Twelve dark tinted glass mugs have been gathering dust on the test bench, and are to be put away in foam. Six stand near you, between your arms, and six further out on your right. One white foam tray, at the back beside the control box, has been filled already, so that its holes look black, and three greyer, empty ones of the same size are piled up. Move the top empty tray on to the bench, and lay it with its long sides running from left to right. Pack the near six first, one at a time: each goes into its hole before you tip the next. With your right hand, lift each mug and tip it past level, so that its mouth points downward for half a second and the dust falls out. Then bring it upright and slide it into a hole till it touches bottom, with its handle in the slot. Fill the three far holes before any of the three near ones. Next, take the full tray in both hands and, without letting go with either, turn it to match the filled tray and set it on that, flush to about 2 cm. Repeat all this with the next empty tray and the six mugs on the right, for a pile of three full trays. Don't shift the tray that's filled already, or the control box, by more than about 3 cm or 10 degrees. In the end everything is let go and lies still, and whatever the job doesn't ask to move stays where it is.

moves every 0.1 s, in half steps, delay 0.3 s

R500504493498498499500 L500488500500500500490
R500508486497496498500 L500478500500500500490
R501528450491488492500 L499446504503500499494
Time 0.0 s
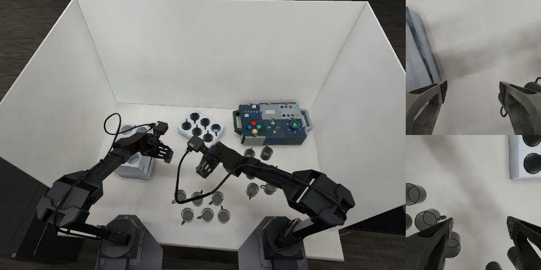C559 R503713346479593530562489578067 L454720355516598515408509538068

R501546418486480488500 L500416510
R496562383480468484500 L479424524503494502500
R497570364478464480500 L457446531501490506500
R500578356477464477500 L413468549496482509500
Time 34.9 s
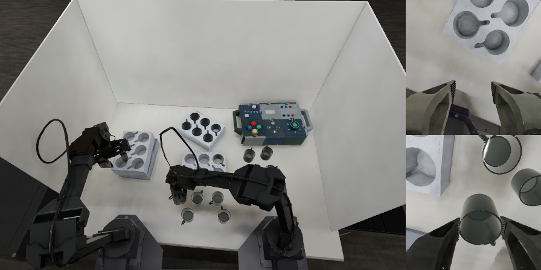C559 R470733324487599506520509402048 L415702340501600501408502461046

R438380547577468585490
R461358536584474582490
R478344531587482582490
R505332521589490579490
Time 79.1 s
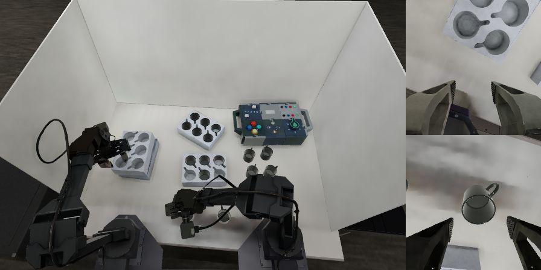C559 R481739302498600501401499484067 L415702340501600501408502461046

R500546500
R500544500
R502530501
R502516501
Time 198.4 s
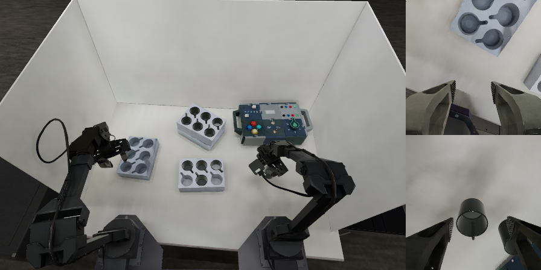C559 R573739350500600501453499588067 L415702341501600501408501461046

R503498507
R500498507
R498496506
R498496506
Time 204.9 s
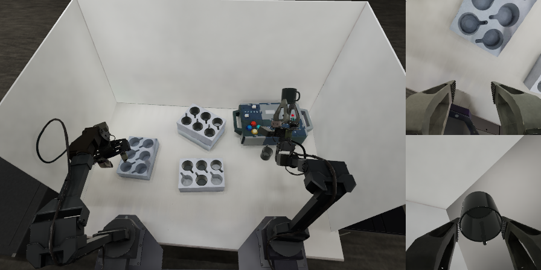C559 R579661384509442581425442467049 L415702341501600501408501461046

hold
R493502500498498499490
R487506501496498499490
R454528507480490498490
R421550509465482495490
R371584503446470490490
R335606496433462485490
R308626475425454478490
R299636456423448474490
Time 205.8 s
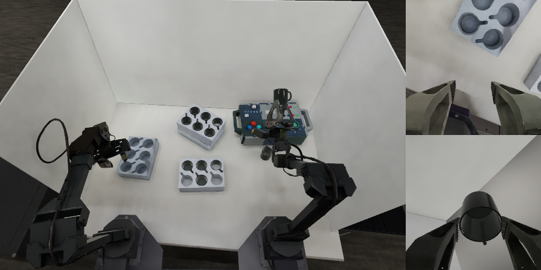C559 R567666386499456590426439470049 L415702341501600501408501461046

R306640432423446467490
R312640414425446460490
R325638391431444452490
R336632379435444450490
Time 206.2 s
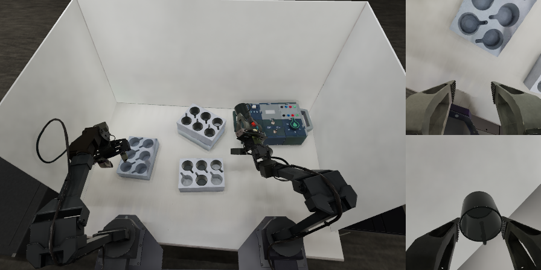C559 R536684382471495596426438474049 L415702341501600501408501461046

R360620372441444445490
R378616367446444438490
R407600377454450439490
R429584388463454445490
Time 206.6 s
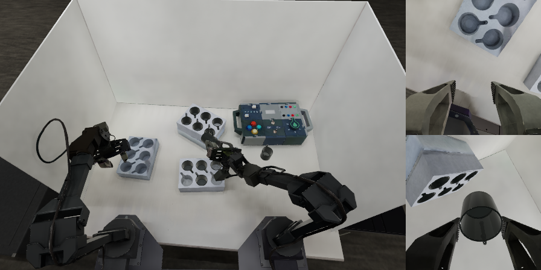C559 R504706364446542573419449471049 L415702341501600501408501461046

R458566420471468458490
R474554446478478468490
R486544471484490477490
R490536483487496484490
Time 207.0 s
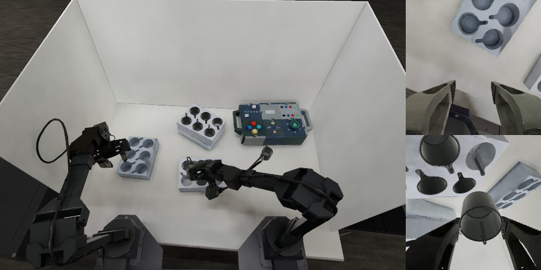C559 R487721343449575541416467456049 L415702341501600501408501461046

R494530488491498489490
R497524491493500493490
R500516493495500494490
R501512496
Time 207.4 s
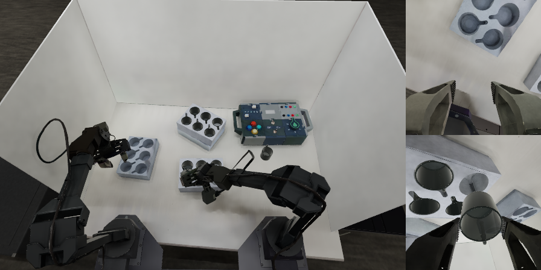C559 R483727338456584531416473452049 L415702341501600501408501461046

R502510497
R502512497
R503510495
R503510495
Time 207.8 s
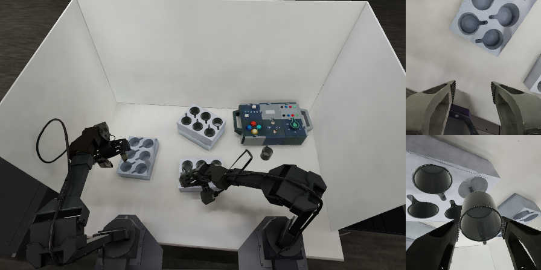C559 R483728338457585530416474452049 L415702341501600501408501461046

R501506498
hold
hold
hold
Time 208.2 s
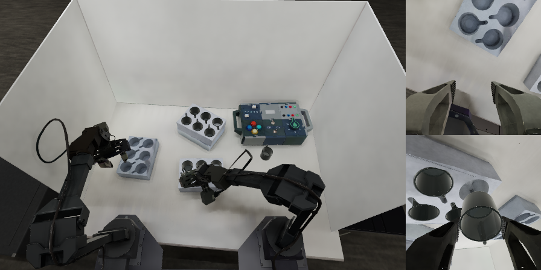C559 R483729338458586529416475453049 L415702341501600501408501461046

hold
R501508503498500496490
R501514506497498493490
R501518506496496492490
R499520504496496492490
R501516506495500494490
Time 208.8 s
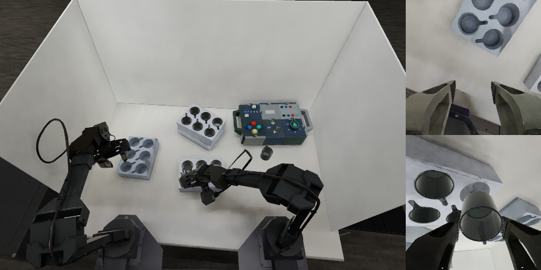C559 R483731338459587528415475453049 L415702341501600501408501461046

R501512506495500494490
R502508504494502491490
R502506504494502491490
R503504502492500490490
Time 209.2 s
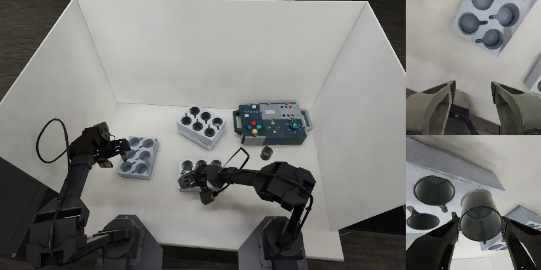C559 R483734337463590524415478452049 L415702341501600501408501461046

R505502503492500490490
R506502502494502488490
R506502502492502487490
R507504500490500486490
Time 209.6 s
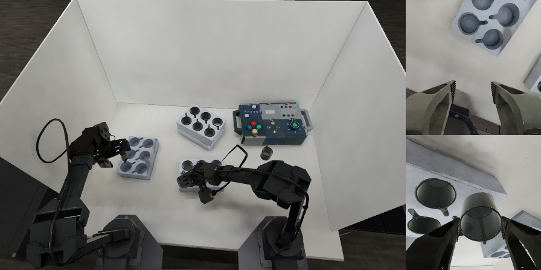C559 R483735337468592520414481452049 L415702341501600501408501461046

R507504500489500485490
R509506501488500482490
R509506501486500481490
R508506503485500480490
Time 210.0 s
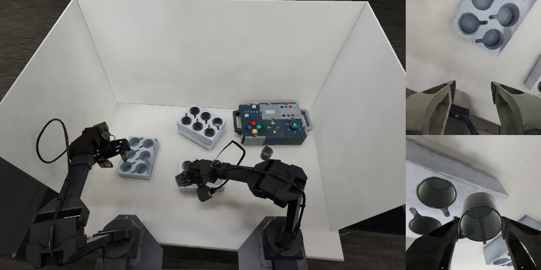C559 R483735338474595516413484454049 L415702341501600501408501461046

R506508502485502480490
R506510502485502480490
R504512501485500480490
R503516502488500482490
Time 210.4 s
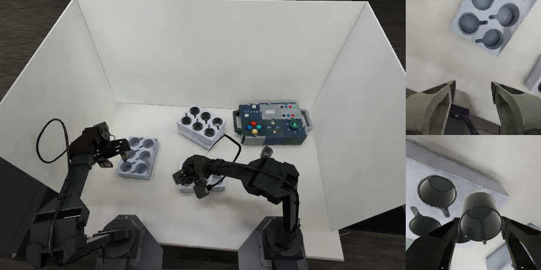C559 R482736338484598509412490454049 L415702341501600501408501461046

R503518502490500486490
R502520504492502490490
R501518506496502492490
R500518507
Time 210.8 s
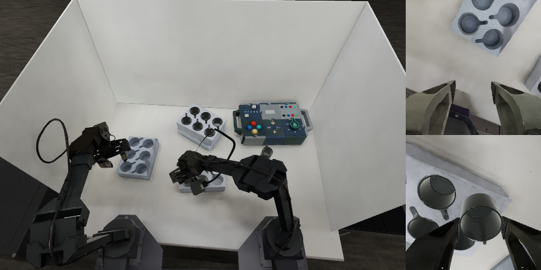C559 R481738338494600501411495454049 L415702341501600501408501461046

R499518509
R493516510
R492518509
R494508508
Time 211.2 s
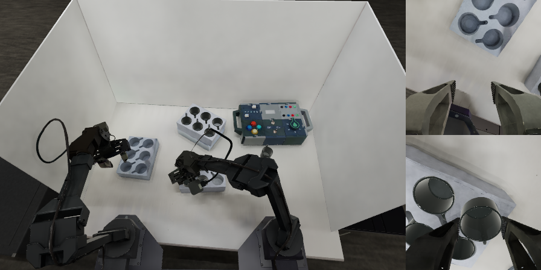C559 R481742339498600498411498455049 L415702341501600501408501461046

R497502505
R498496506
R498496506
R498496506
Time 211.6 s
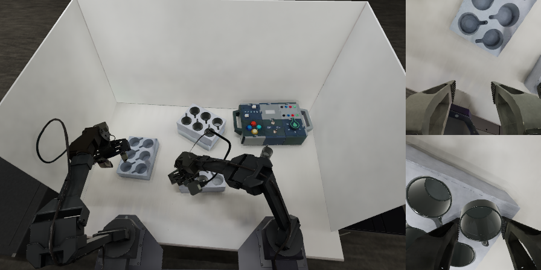C559 R480745339499600498411498455049 L415702341501600501408501461046

R498496506
R498496506
R498496506
R497498505
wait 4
R501500498500500500514
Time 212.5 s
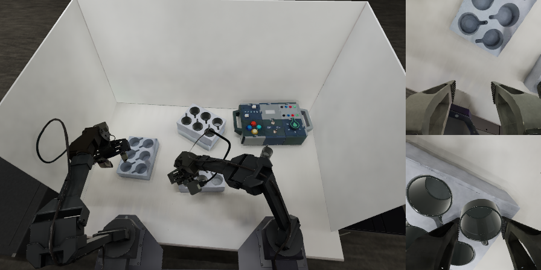C559 R480745340498600499411498455049 L415702341501600501408501461046

R503500499500500500509
R501500498500500500505
R502500497
hold
hold
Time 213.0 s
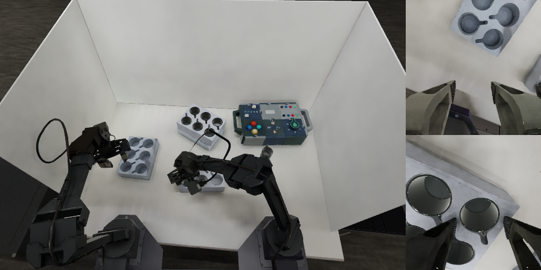C559 R479745340498600499411498455058 L415702341501600501408501461046

R504494498500500500510
R503488499500500500510
R510470502500502500506
R517456504
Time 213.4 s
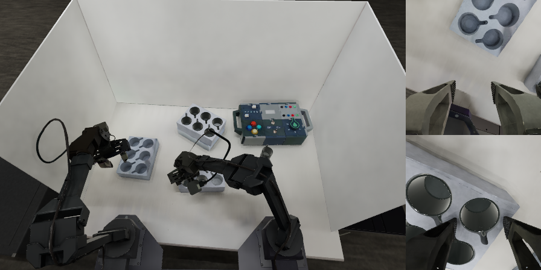C559 R479745340498600499411498455061 L415702341501600501408501461046

R554462518500512500500
R587478529500520500500
R622490541500530500500
R641494549500534500500
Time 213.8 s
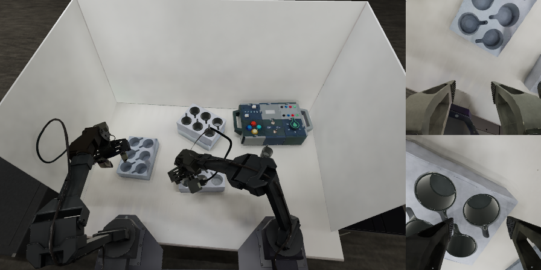C559 R482740341498600499410498457067 L415702341501600501408501461046

R650496550501534498500
R652500547501534498500
R650502547501534498500
R649502545501534498500
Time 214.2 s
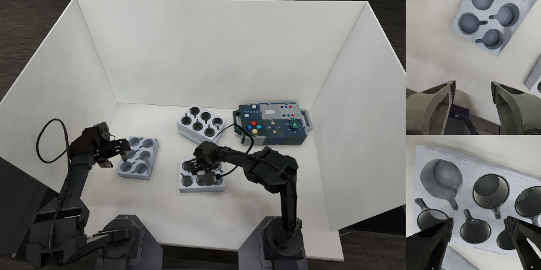C559 R502738349498600500404497474067 L415702341501600501408501461046

R651502546501532498500
R650502543498532499500
R649502545498534499500
R650502543498534499500
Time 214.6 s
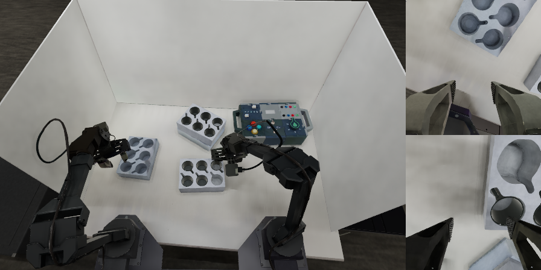C559 R529738359498600501400498496067 L415702341501600501408501461046

R645500547501532498500
R642504547498532499500
R616510539498526499500
R593510530498520499500
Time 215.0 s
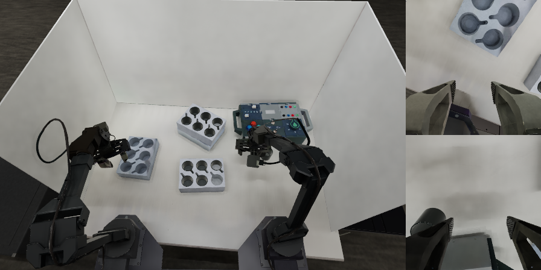C559 R556738367499600502402499518067 L415702341501600501408501461046

R551508518498510499500
R523506509
R505506503
R502506501
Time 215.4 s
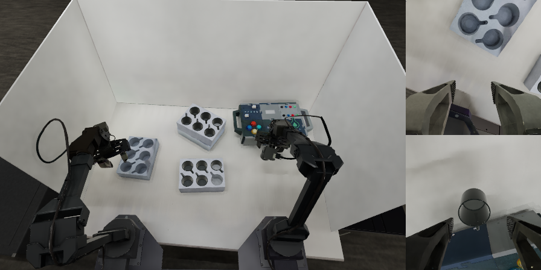C559 R576738374500600503406499534067 L415702341501600501408501461046

R500506500
R501506498
hold
hold
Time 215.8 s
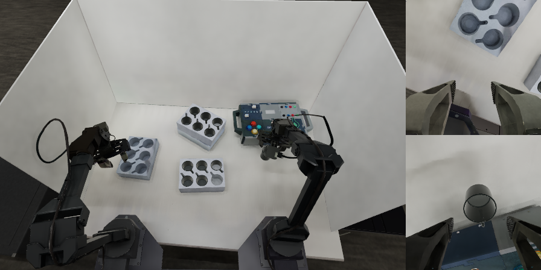C559 R578738375500600502406499535067 L415702341501600501408501461046

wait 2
R500504500
R498510499
R497528501
R497542501
R498550499
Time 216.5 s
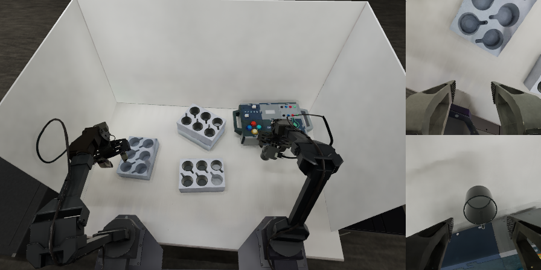C559 R578739375500600501406500534067 L415702341501600501408501461046

R496550495
R498536492
R498522492
R497510491499502502490
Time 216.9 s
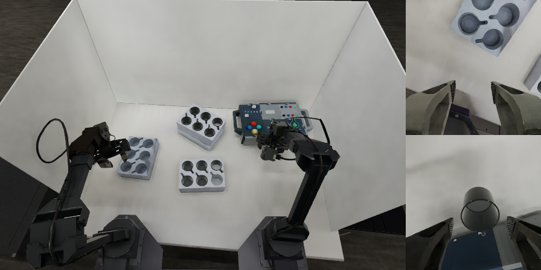C559 R578746376500600502406500534067 L415702341501600501408501461046

R497506491497502501490
R500504490497502501494
R498504492
R500502493
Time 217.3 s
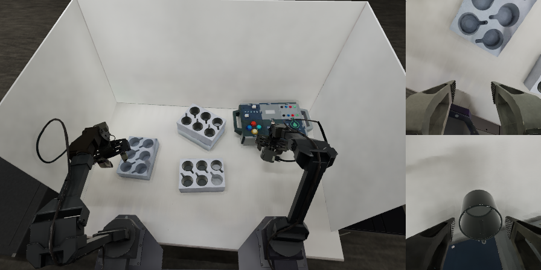C559 R578749376500600503406499534060 L415702341501600501408501461046

R498502492
R501502496500502500479
R499500497500500500479
R500500500500500500487
R500500500500500500487
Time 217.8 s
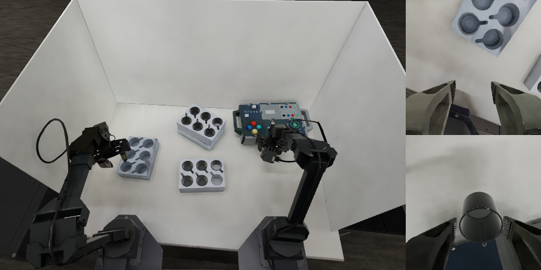C559 R578749375500600502406500534049 L415702341501600501408501461046

R500498500500500500488
R500492500
R498484499
R499450484
R498418474
R493398454510500500490
R488394433513498499490
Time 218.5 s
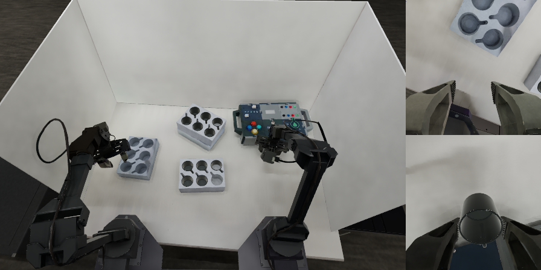C559 R578748374500600500406500534049 L415702341501600501408501461046

R476416469538492497490
R463438511561486496490
R445442569586480496490
R434430605599476498490
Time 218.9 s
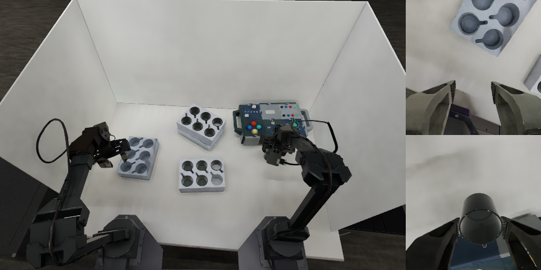C559 R577732366501600507406498534049 L415702341501600501408501461046

R423408615607476501490
R416390607607476503490
R409366586609478507490
R404352565608480509490
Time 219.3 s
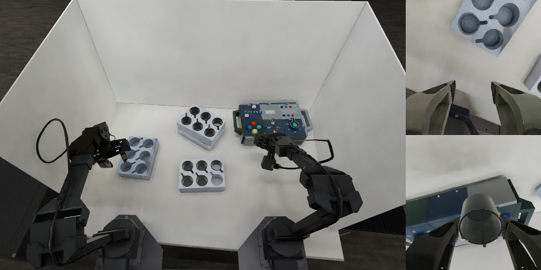C559 R567719379498579561403484517049 L415702341501600501408501461046

R406336534610480513490
R404332509608478516490
R409336476606478520490
R411338453605478524490
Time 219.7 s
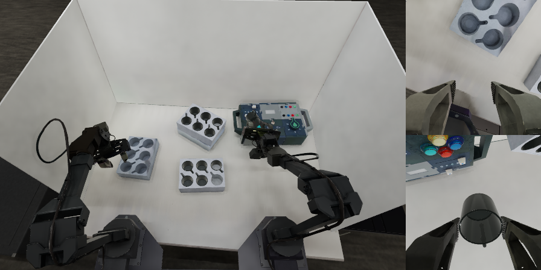C559 R553698390487533594403477495049 L415702341501600501408501461046

R428362438591480524490
R445386432577482522490
R467430453549488514490
R479460474528494509490
